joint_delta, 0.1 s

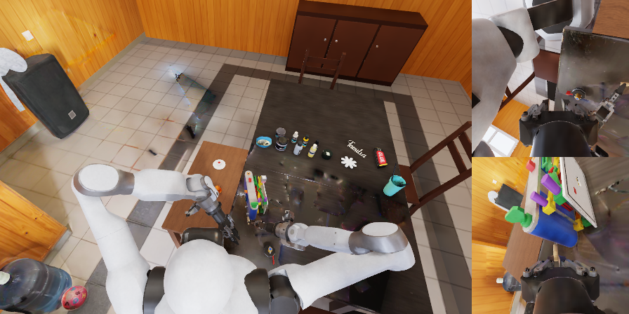R joints -104 -25 26 124 135 2 -18, 369 -155 36, 44 66 -61, 8 -70 -71, 11. L joints -68 -65 104 -114 77 -18 -45, 227 -90 180, -45 -56 -70, 89 -19 -42, 28. Camera -119 -62 1162, 63 -1 -77, 1 -100 2

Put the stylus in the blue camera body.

R494497509496503497501496 L500500500500500500500501
